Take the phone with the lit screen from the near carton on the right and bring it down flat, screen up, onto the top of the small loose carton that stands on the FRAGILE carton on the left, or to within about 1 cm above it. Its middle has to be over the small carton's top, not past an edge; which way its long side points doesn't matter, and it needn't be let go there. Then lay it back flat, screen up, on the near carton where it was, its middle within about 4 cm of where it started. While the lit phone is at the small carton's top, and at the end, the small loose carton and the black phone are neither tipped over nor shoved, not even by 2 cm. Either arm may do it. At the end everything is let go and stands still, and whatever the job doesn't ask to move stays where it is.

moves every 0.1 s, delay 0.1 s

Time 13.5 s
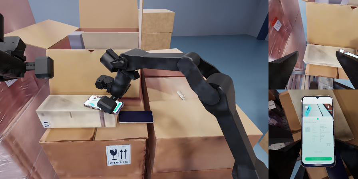C534 R471601370459590513533501594070 L413559361491565576599500512086

hold
hold
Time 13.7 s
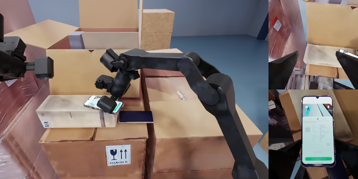C534 R471601370459590513533501594070 L413559361491565576599500512086

R501499500
R501496499
R511491499
R521487500
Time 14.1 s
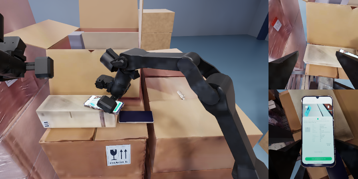C534 R473600369459591513533501594070 L413559361491565576599500512086

R538486500
R550487501
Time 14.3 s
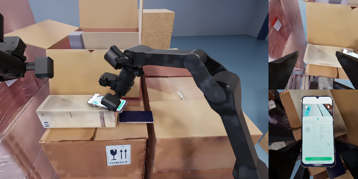C534 R479597369459590513533501594070 L413559361491565576599500512086

R560492503
R563493505
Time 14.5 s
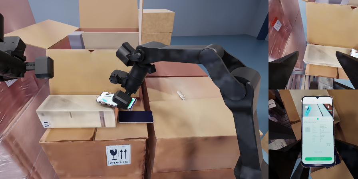C534 R491594370459590513533501594070 L413559361491565576599500512086

R564497507501498501490
R564499507501497500490
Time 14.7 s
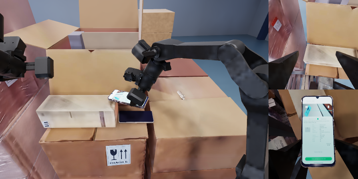C534 R504593372458590513533501594070 L413559361491565576599500512086

R563502509500493499490
R563504510500489499490
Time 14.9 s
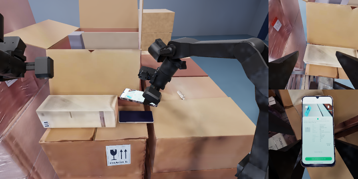C534 R517593374458590512529501596070 L413559361491565576599500512086

R562507511501483499490
R562510512502479499490
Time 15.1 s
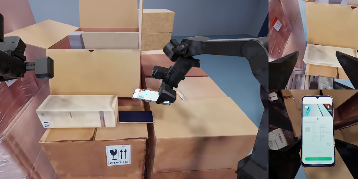C534 R530594376457590507519501598070 L413559361491565576599500512086

R560514512502476498490
R559518513502474498490
